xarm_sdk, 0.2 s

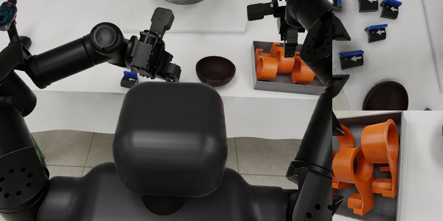R 614 -370 89, 0 -15 -99, 100 -8 1, 93. L 502 20 70, 57 -21 -80, -33 -94 1, 60. Camera -216 -22 685, 68 5 -74, 5 -100 -2
right.set_servo_cartesian([613.9, -370.4, 88.6, 179.4, 8.8, 85.2])
right.set_gripper_position(772)
left.set_servo_cartesian([502.2, 20.1, 69.5, 179.1, -37.2, -18.6])
left.set_gripper_position(501)

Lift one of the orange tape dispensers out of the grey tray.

right.set_servo_cartesian([614.8, -372.4, 87.4, 179.4, 9.8, 85.6])
left.set_servo_cartesian([496.2, 12.1, 64.6, 179.7, -36.1, -13.8])
left.set_gripper_position(502)
